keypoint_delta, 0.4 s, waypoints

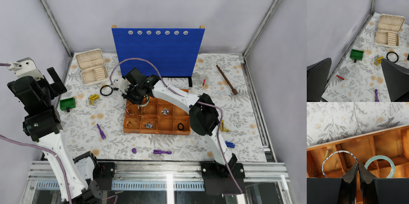R -103 873 498, -54 83 17, 25 -3 97, 3. L -406 599 412, -45 29 84, 88 0 47, 92. Camera 981, 0 87 50, 100 0 0

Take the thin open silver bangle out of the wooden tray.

R412535479488490503486491494
